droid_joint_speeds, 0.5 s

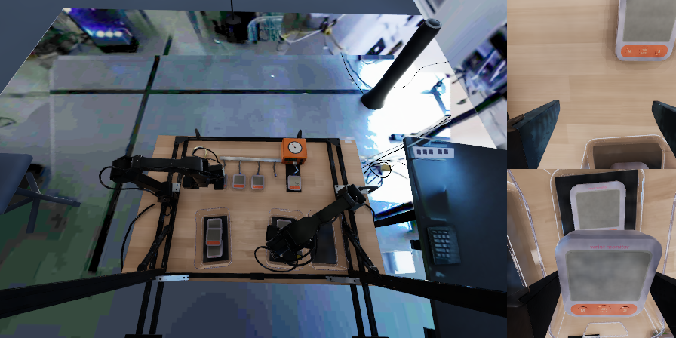R joints 32 120 114 -86 0 -49, -206 -125 144, 1 -2 -100, 16 99 -2, 70. L joints 9 79 56 -69 0 -80, 28 250 102, 0 2 -100, -3 -100 -2, 79. Camera -275 24 1013, 41 0 -91, 1 -100 1

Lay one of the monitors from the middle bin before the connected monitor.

[-0.24, -0.19, -0.28, 0.09, -0.01, 0.74, 0.30, 0.00, 0.00, 0.00, 0.00, 0.00, 0.00, 0.00]
